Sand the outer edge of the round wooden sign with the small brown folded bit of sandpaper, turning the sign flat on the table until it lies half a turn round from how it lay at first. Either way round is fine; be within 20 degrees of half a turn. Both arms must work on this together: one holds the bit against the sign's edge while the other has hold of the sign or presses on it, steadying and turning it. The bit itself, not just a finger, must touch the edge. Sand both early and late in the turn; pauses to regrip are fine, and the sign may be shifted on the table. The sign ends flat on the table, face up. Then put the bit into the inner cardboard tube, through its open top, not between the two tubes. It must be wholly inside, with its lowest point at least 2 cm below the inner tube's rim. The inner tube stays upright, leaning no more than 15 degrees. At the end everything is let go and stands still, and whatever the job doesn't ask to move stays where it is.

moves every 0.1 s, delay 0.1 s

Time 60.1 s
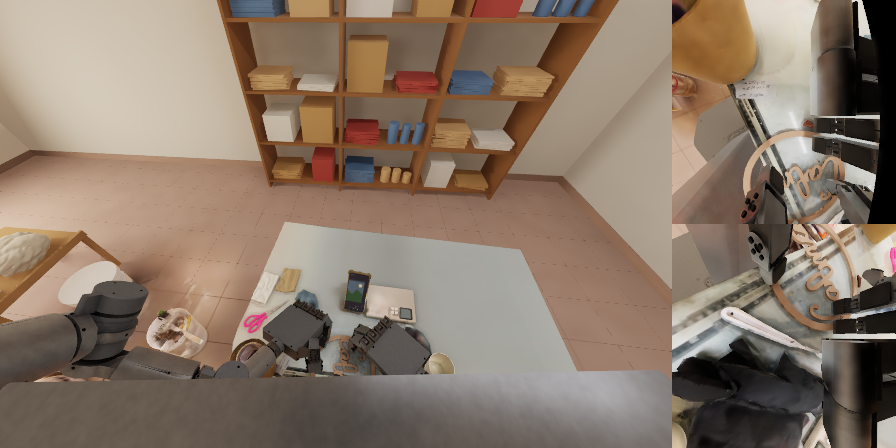C547 R526704288484598490499490401091e611622249 L483695295504591459484541590067e397607277 E500548

L502499502
R501500499 L502499502500501500500
R501500499 L503499502
R501500499 L502499502
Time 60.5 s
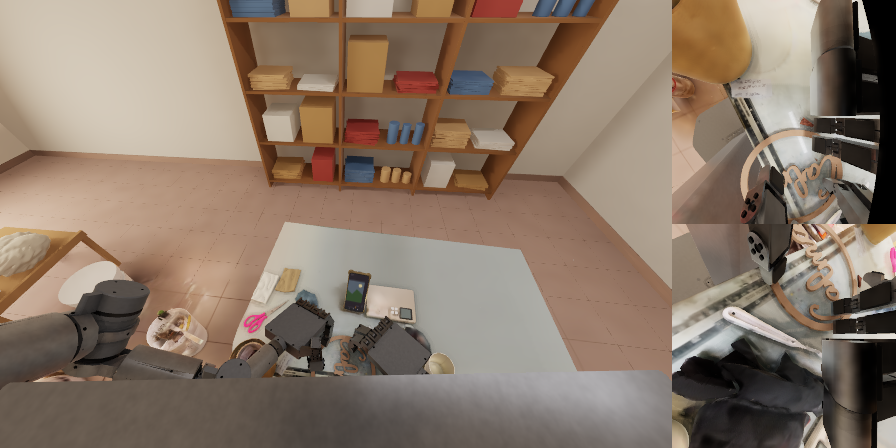C547 R526704288484598490499490401091e611622249 L484695296503591459485541590067e398607278 E500548

R501499499 L502499502500501500500
R502499499 L502499502
L502499502
L502499502
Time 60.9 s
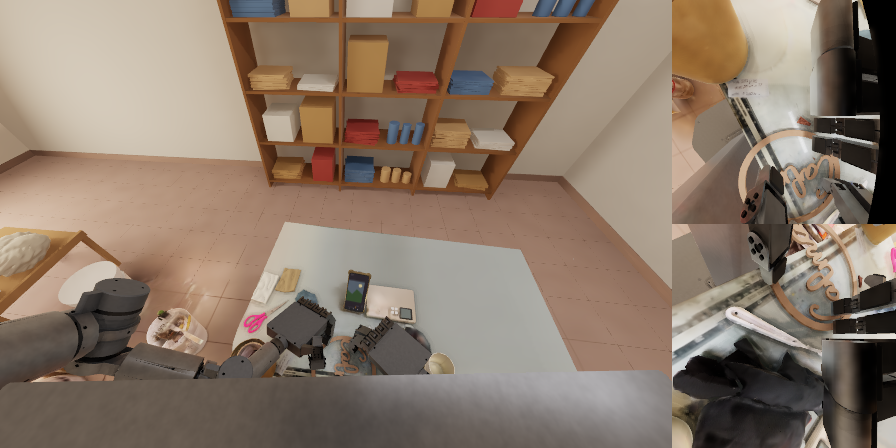C547 R527704288484598490499490401091e612622249 L485695297503591459486541590067e399606278 E500548

R501500499 L502499502
L501499502500501500500
R501500500 L502499502
R501500500 L502500502
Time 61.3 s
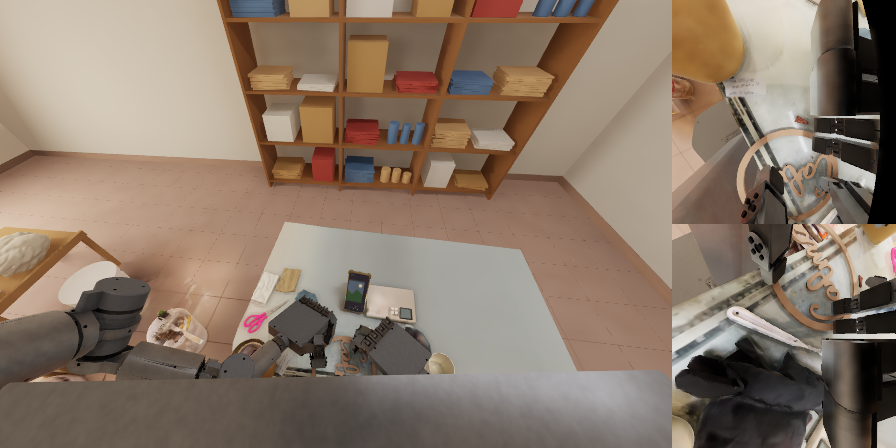C547 R527704288484598490499490401091e612622249 L486695298502591459487541590067e399606279 E500548

R502500499 L501500501
L502499501
L502499502
hold
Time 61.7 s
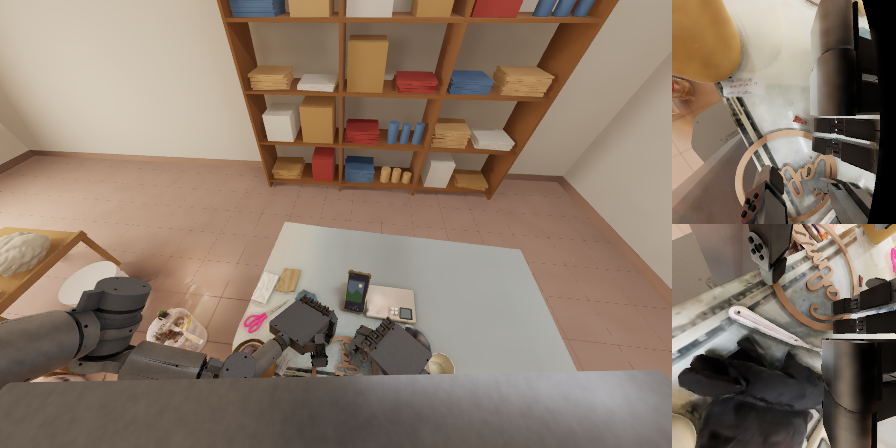C547 R527704288484598490499490401091e612622249 L487695298503591459487541590067e400606279 E500548

hold
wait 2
L501502501501499501500
L501503501502497502500
L502503500501497502500
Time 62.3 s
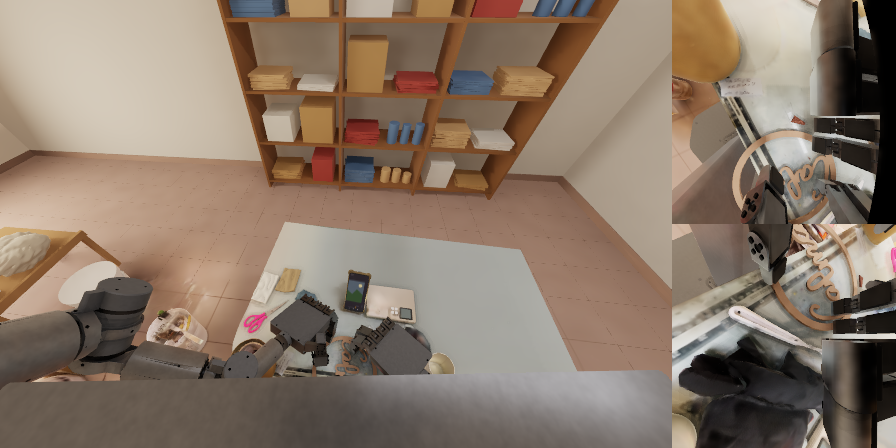C547 R527704288484598490499490401091e612622249 L487695299502592460485539591067e401606278 E500548

L502503501501497502500
L502502501501497502500
L502502500501497502500
L502502501501498501500
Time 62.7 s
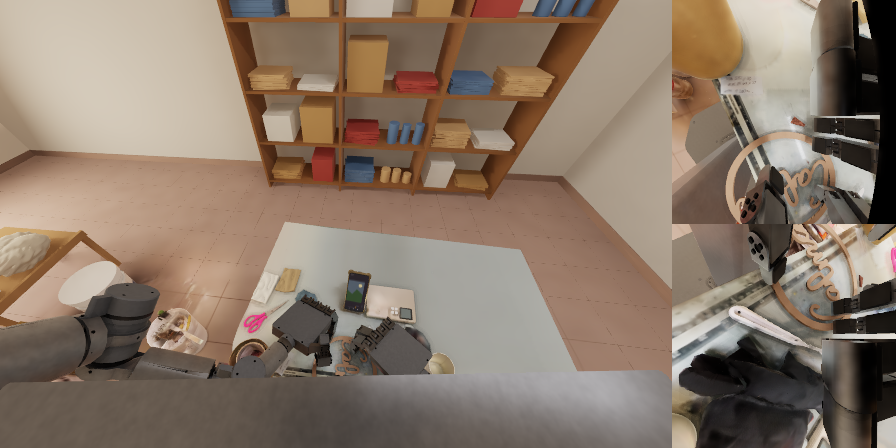C547 R527704288484598490499490401091e612622249 L488696299501592462480537591067e404608276 E500548

L502502500501498501500
L501502500501498502500
L501501500
L501501501e499504494
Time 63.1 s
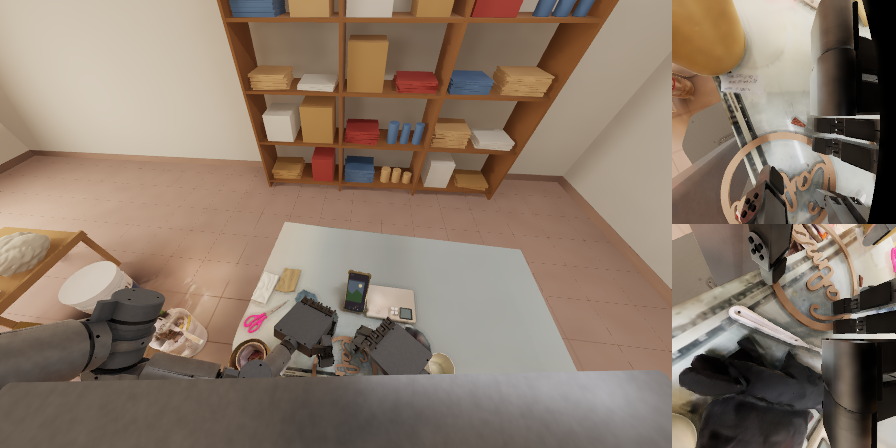C547 R527704288484598490499490401091e612622249 L488698299500593463477536590067e406609274 E500548

L500502500e498505493
L499502500
L500502500
L500502500
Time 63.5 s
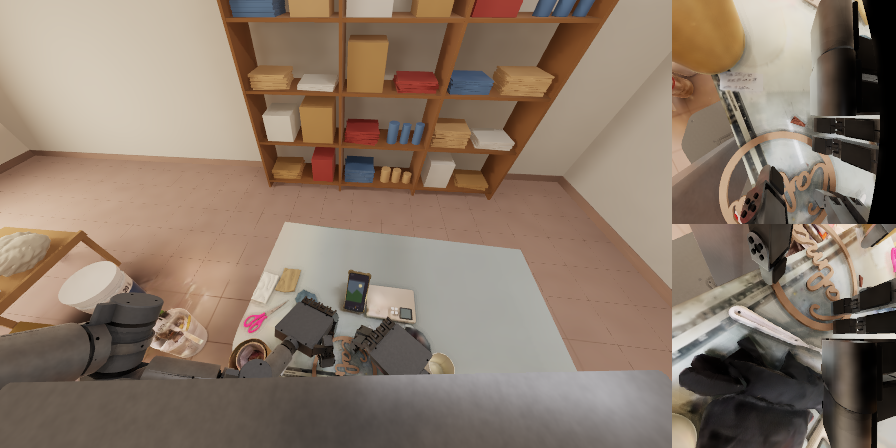C547 R527704288484598490499490401091e612622249 L488698300499593463476536590067e406610273 E500548

hold
L500501500
L500502500
L500502500
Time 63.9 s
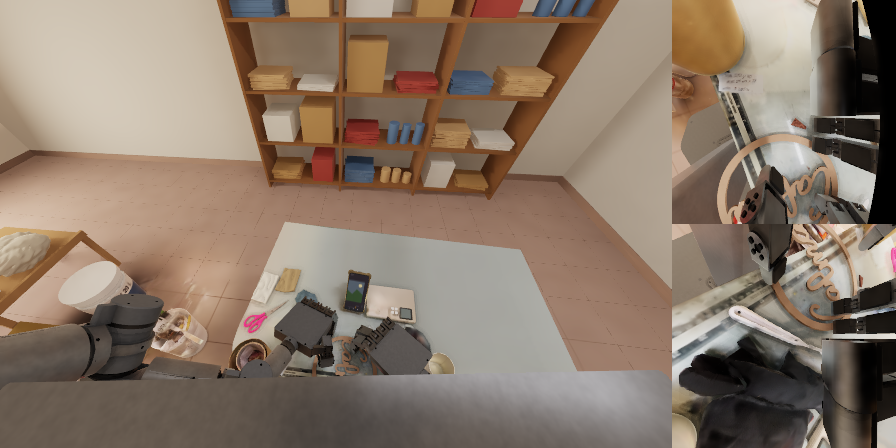C547 R527704288484598490499490401091e612622249 L488699300499593463476536590067e406610272 E500548

hold
Le498503495
Le498503495
hold
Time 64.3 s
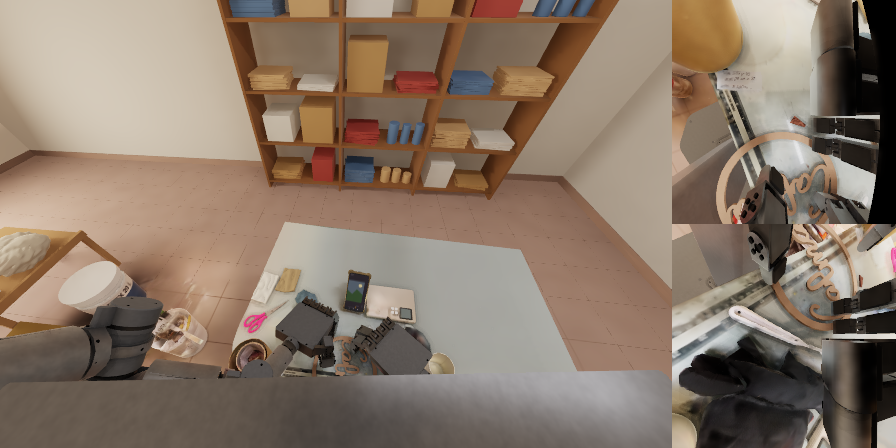C547 R527704288484598490499490401091e612622249 L489699299500593463477536590067e406611271 E500548

hold
hold
hold
hold
hold
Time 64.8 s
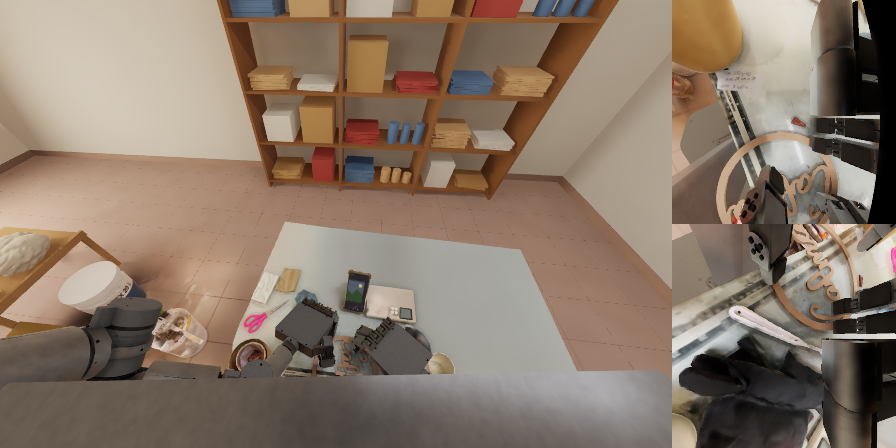C547 R527704288484598490499490401091e612622249 L489700300500593463476536590067e406611271 E500548

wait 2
L497501499
L494502499
L494501496
L495500492
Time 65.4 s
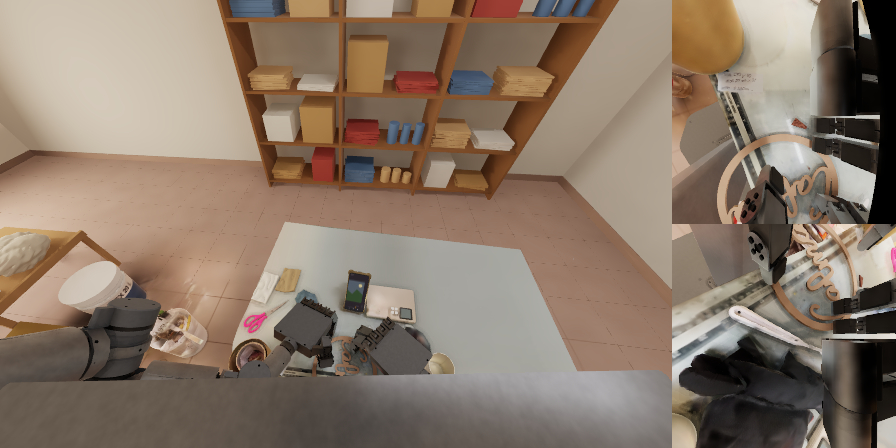C547 R527704288484598490499490401091e612622249 L487700299500593463477536590067e405611271 E500548

L495500492
L496500493
L496500493
L497500494
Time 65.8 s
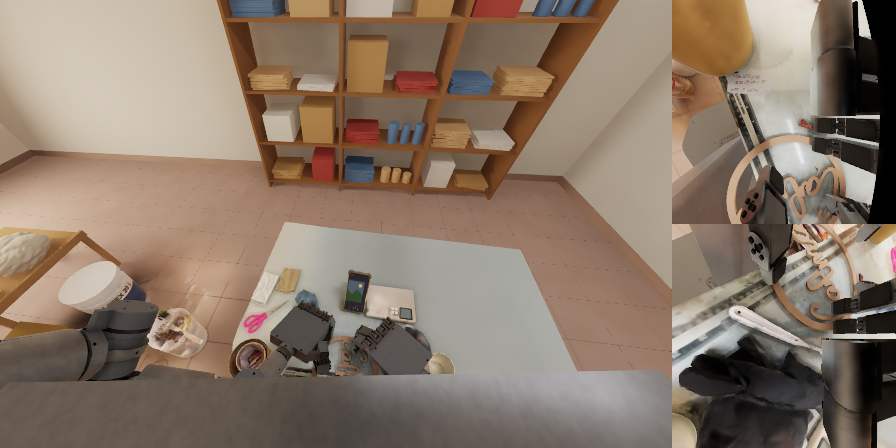C547 R527704288484598490499490401091e612622249 L486700296500593463477536591067e403612270 E500548

L498500495
L498500496
L498500496
L498500496
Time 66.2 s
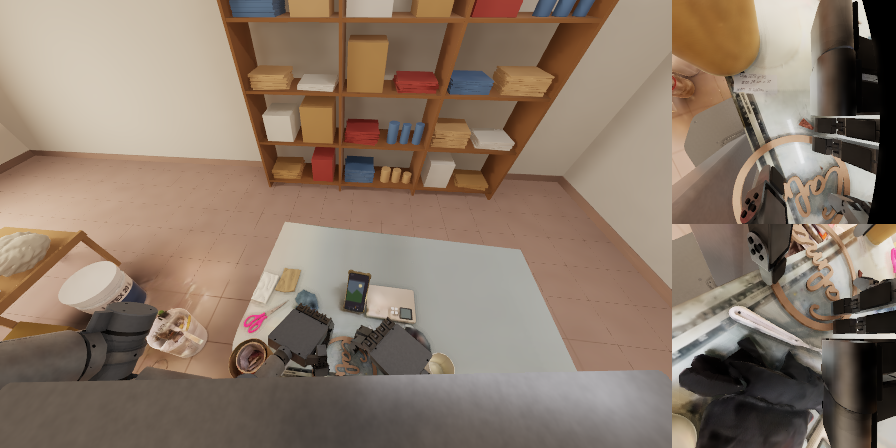C547 R527704287484598490499490401091e612622249 L485700294500593464477536591067e402613269 E500548

L498500496
L498499497
L498500497
L498500497
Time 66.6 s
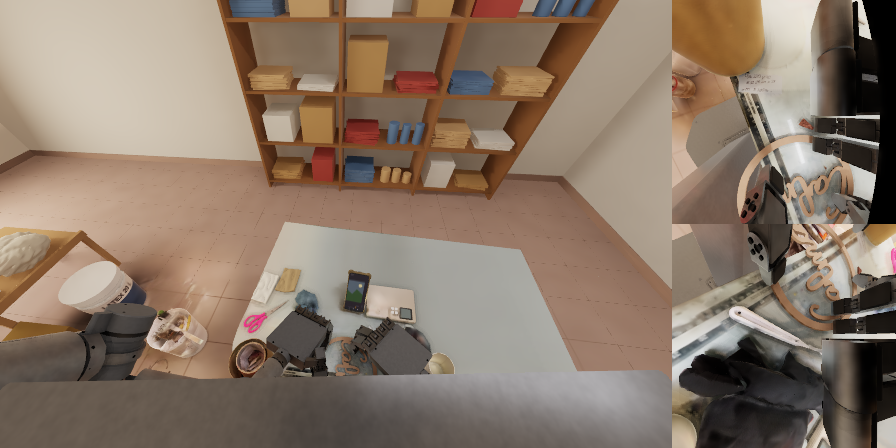C547 R527704287484598490499490400091e612622249 L484700293500593463477536591067e401613269 E500548

L499500498
L499500497
L499500497
L499500498
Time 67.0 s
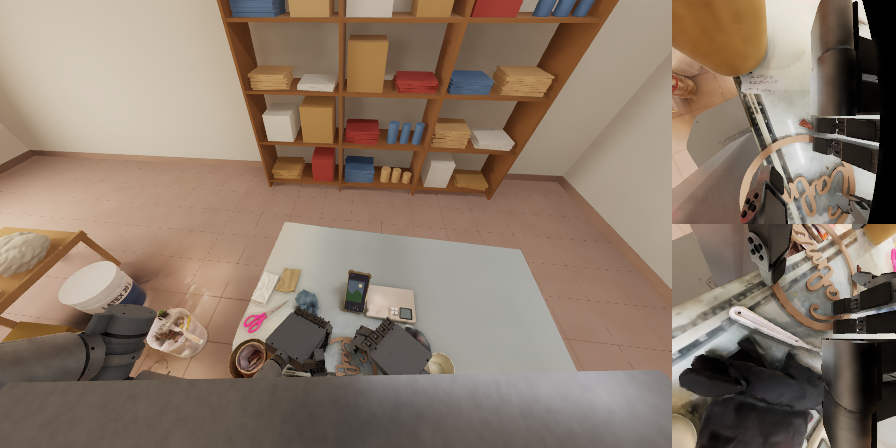C547 R527704287484598490499490400091e612622249 L484700292500593464477535591067e401613269 E500548

L498500498
L498500498
L499500498
L499499498
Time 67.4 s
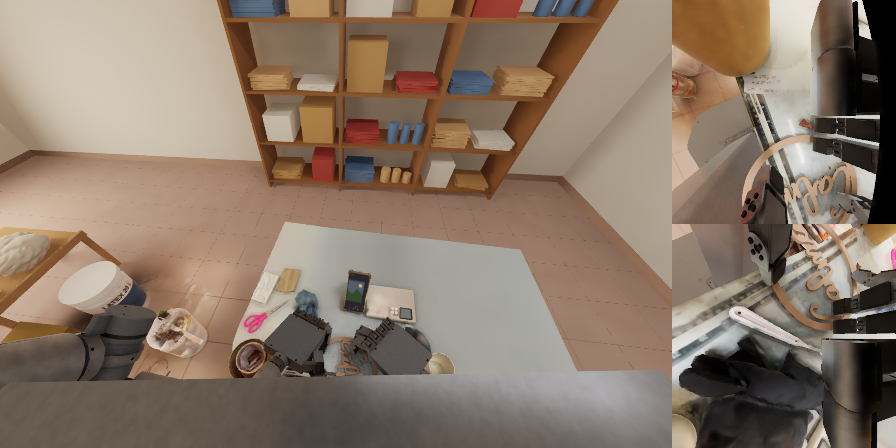C547 R527704287484598490499490400091e612622249 L483700291500593464477535591067e401613268 E500548

L499499498
L499500497
L499500498
hold
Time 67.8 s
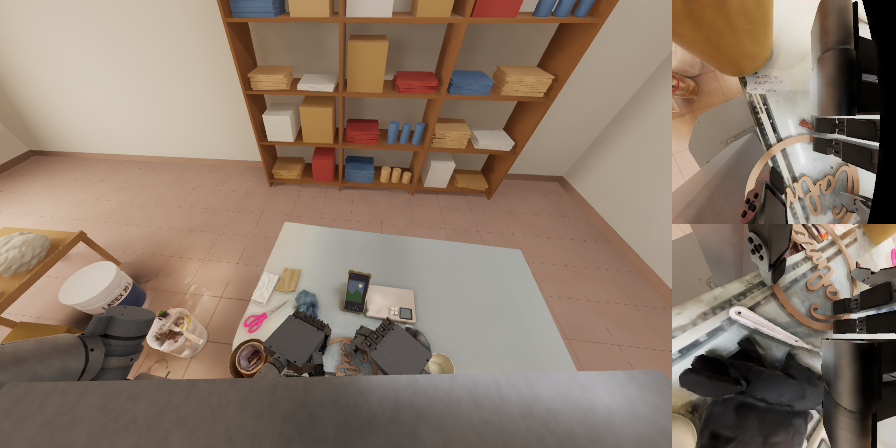C547 R527704287484598490499490400091e612622249 L483700290500593464477536591067e400614268 E500548

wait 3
L499500496
L498500493
R500500499 L498500492
L499500493
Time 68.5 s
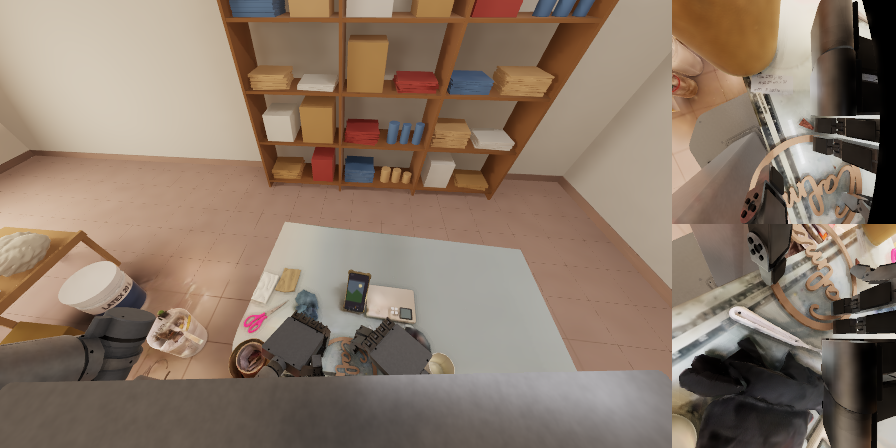C547 R527704287484598490499490400091e612622249 L482700288500593464476535590067e400614267 E500548

L499500494
L499500494
L499499495
L499499496
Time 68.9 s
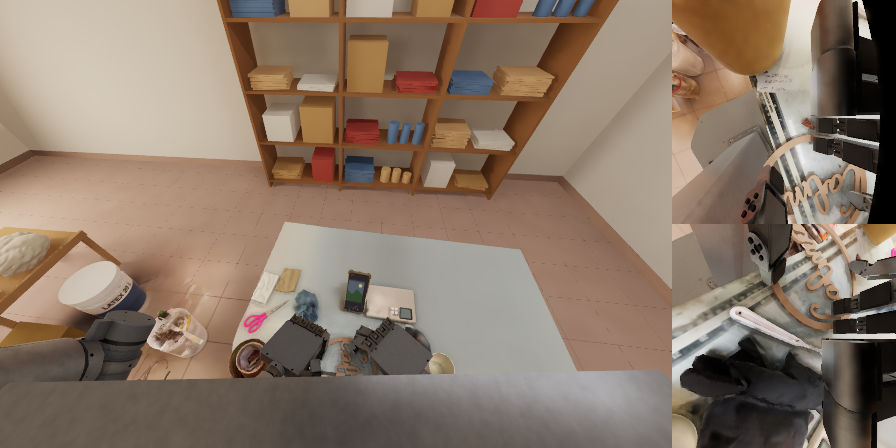C547 R527704287484598490499490401091e612622249 L481700286500593464476535591067e400615266 E500548

L499500496
L500500496
L500500497
L499500497
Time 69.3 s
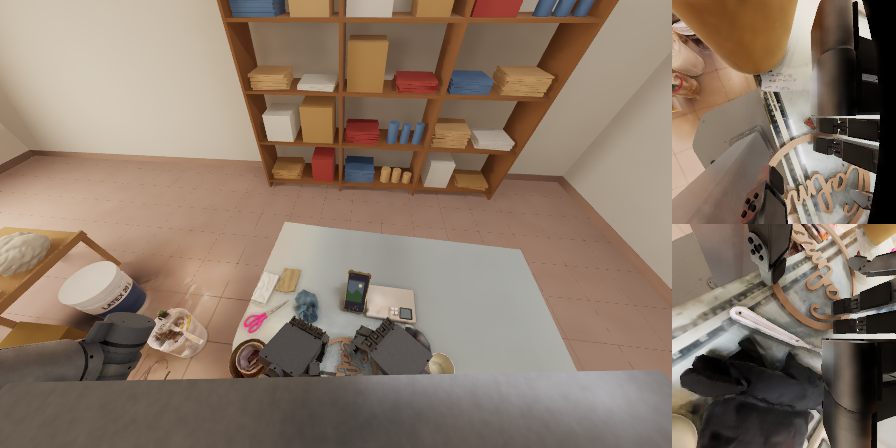C547 R527704287484598490499490401091e612622249 L481700284500593464476535591067e399615266 E500548

L499499497
L500499497
L500500497
L500500497
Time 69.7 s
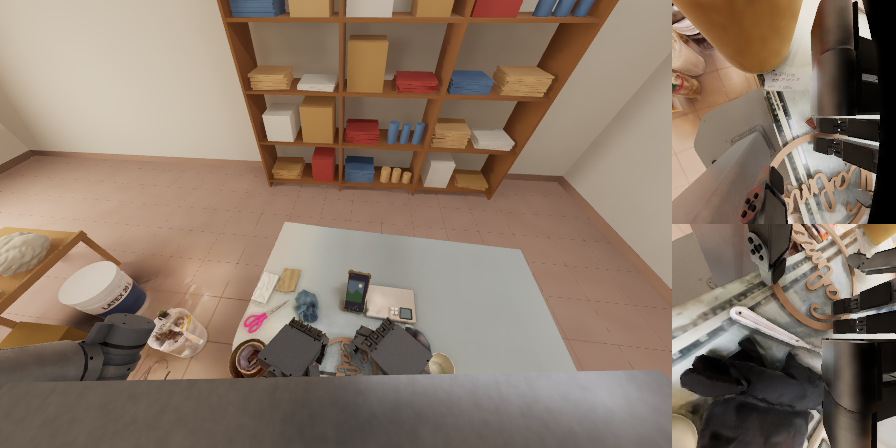C547 R527704287484598490499490401091e612622249 L481700283500593464476535591067e399615265 E500548

L500500497
L500500497
L500499498
L500499498
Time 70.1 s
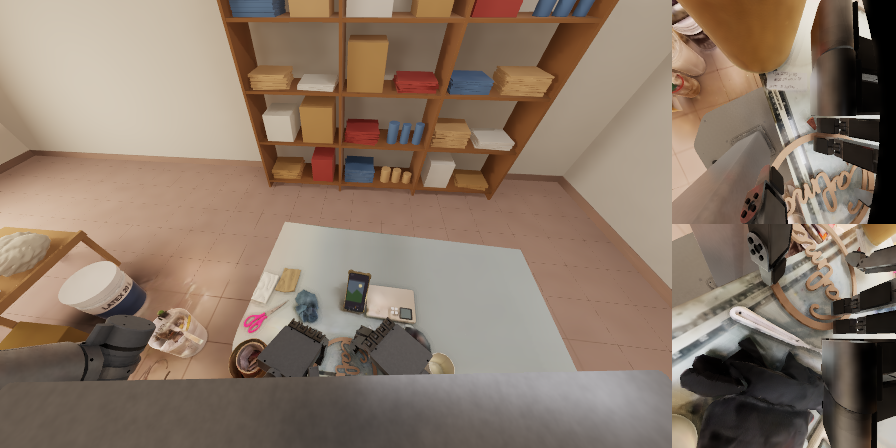C547 R527704287484598490499490401091e612622249 L481700282500593464476535591067e399616265 E500548

L500500497
L500500497
L499499498
L500499499
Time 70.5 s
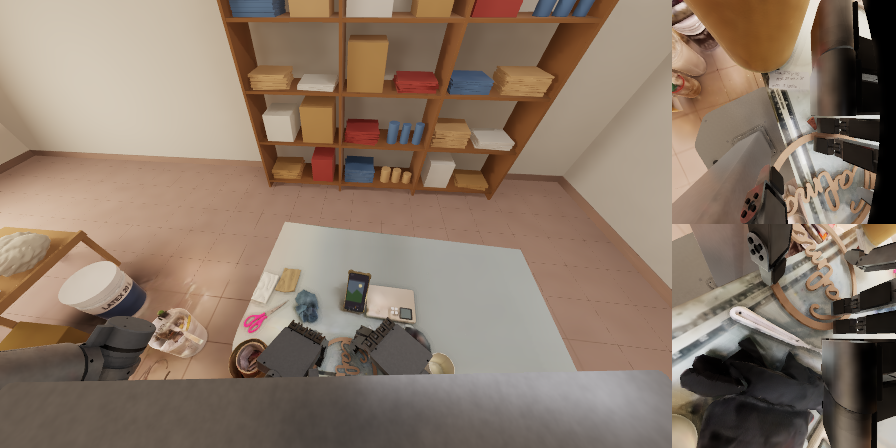C547 R527704287484598490499490401091e612622249 L480700281500593464476535591067e399616264 E500548

hold
hold
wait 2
L499500498
L499500495
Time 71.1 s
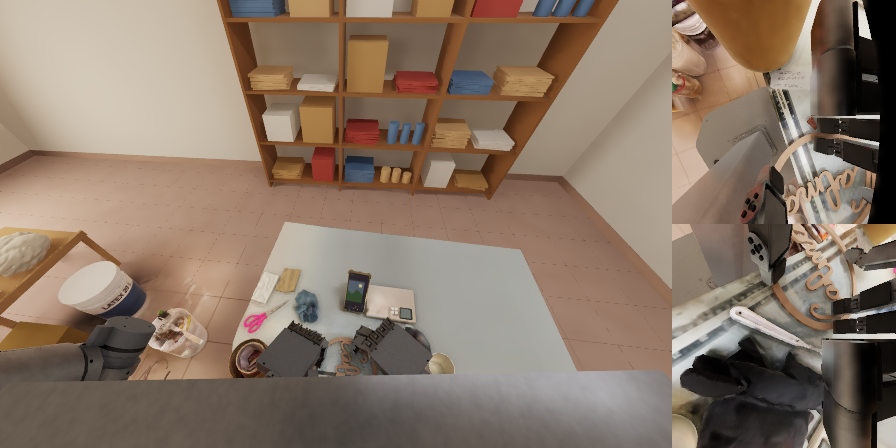C547 R527704287484598490499490401091e612622249 L480700281500593464476535591067e399616264 E500548

L499499495
L499500496
L499500497
L499499497
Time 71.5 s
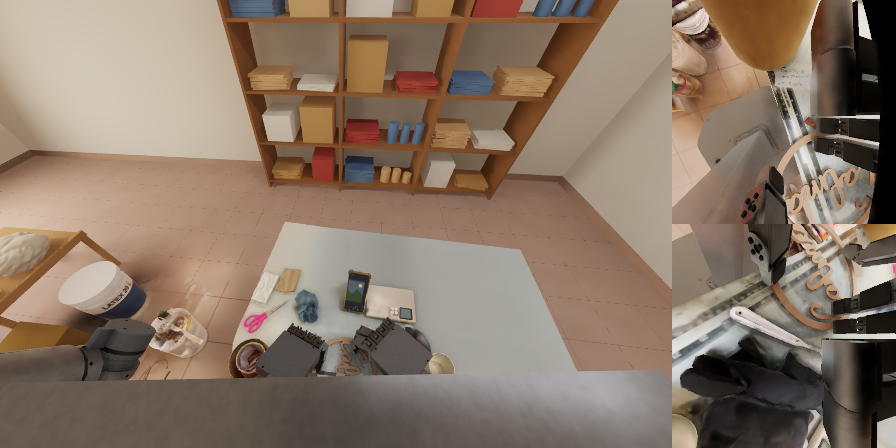C547 R527704287484598490499490401091e612622249 L480700279500593464477535591067e399616263 E500548

L499500497
L499500497
L499500498
L499500498
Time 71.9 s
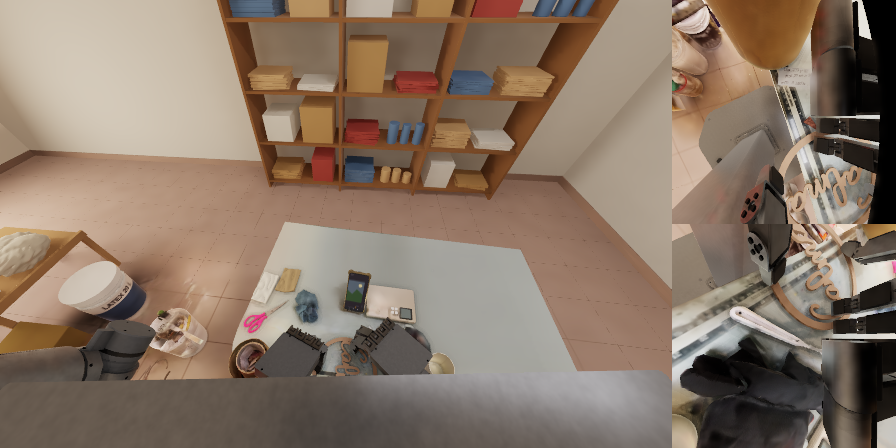C547 R527704287484598490499490401091e612622249 L480700277500593463477536590067e398617263 E500548

L499499497
L499500497
L500500498
L500500498
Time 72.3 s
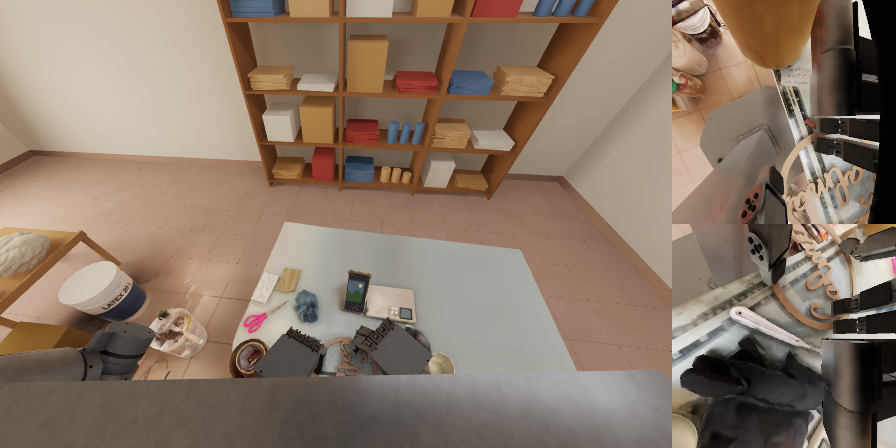C547 R527704287484598490499490401091e612622249 L480700276500593463477536590067e398617262 E500548

L499499498
L499499498
L499500497
L500500498
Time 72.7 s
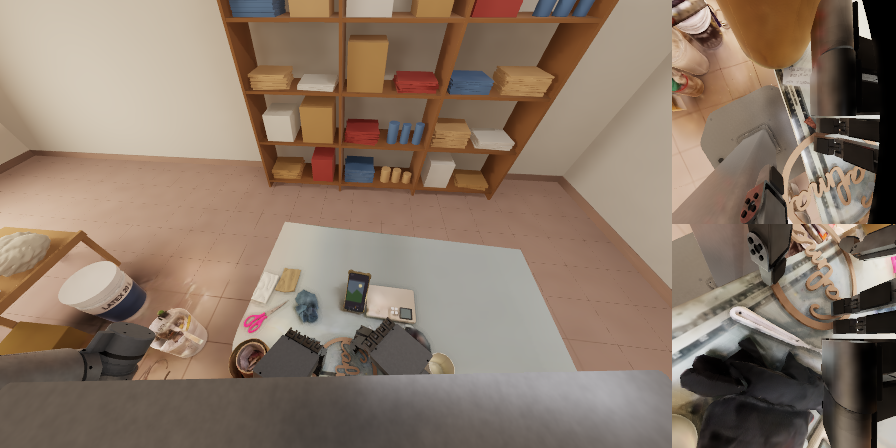C547 R527704287484598490499490401091e612622249 L479700275500593463477536591067e398617262 E500548

hold
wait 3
L500498503498497497500
L501496505497494493500
L501497505498496495500
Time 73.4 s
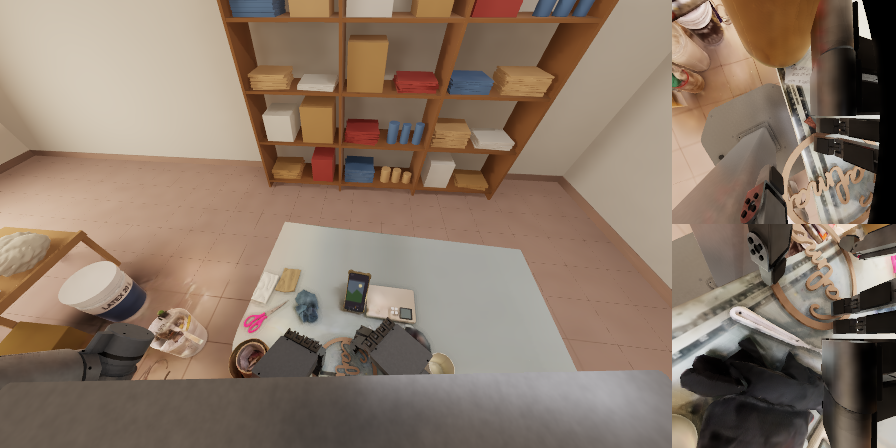C547 R527704287484598490499490401091e612622249 L479699275505592462475538589067e397617262 E500548

L501498503497497495500
L502497502496496493500
L501498499498498496500
L500499496
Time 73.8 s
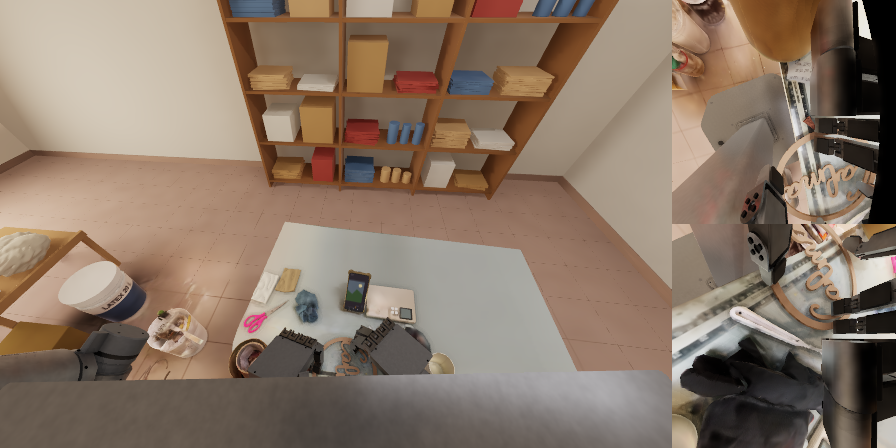C547 R527704287484598490499490401091e612622249 L480699276515590458474545586067e395617261 E500548

L500499496
L500500496
L500500496
L500500496
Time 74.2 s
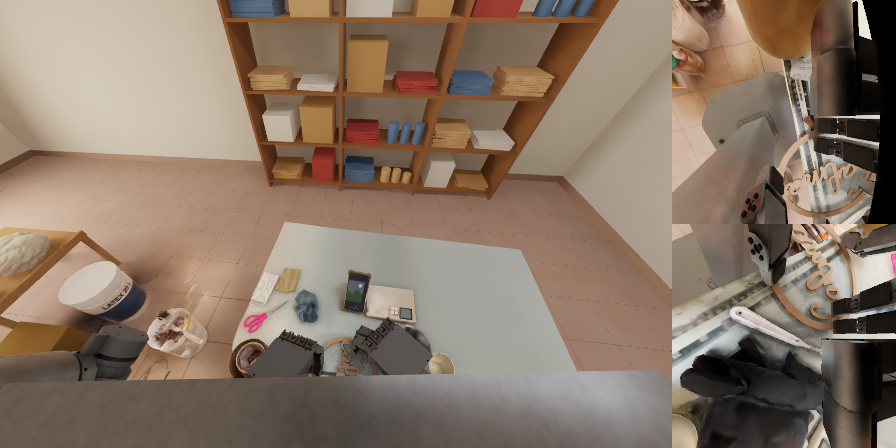C547 R527704287484598490499490401091e612622249 L480698275515589458474545586067e395618261 E500548

L500500497
L500499498
L501499498
L501500497
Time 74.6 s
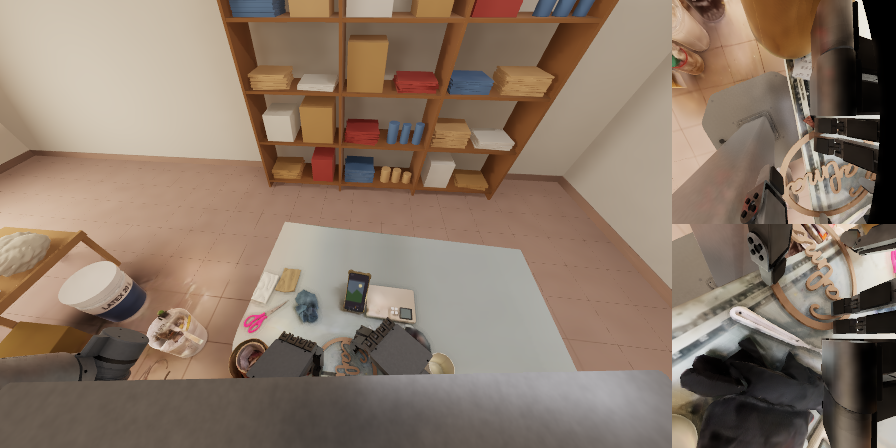C547 R527704287484598490499490401091e612622249 L480698274515589458474545586067e395618260 E500548

L500500498
L500499498
L500499498
L500500497
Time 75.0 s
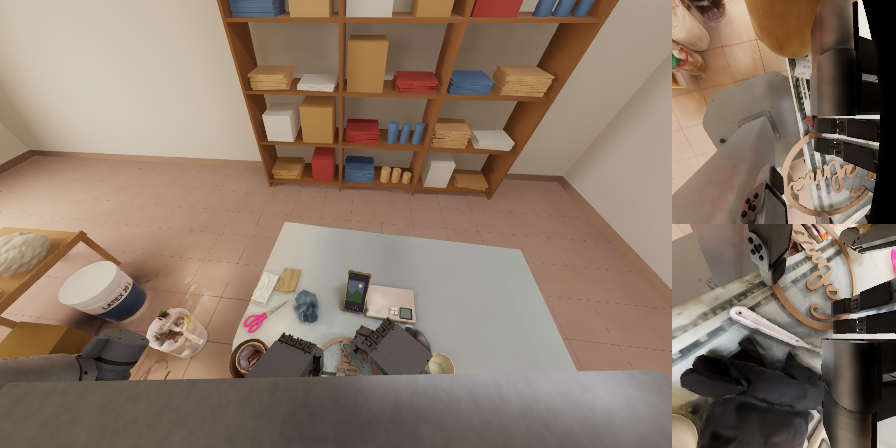C547 R527704287484598490499490401091e612622249 L480698273515589458474545586067e395618259 E500548

L500500497
L500500498
L500499498
L500499497
